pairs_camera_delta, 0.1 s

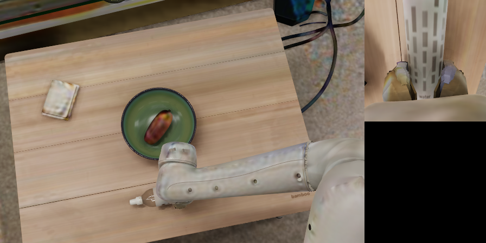R -11 186 1217, 0 27 96, 21 94 -26, 51. Camera 1250, 0 -27 -96

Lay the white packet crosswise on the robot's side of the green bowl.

position x=+0 y=+1 z=+5 grip=+23
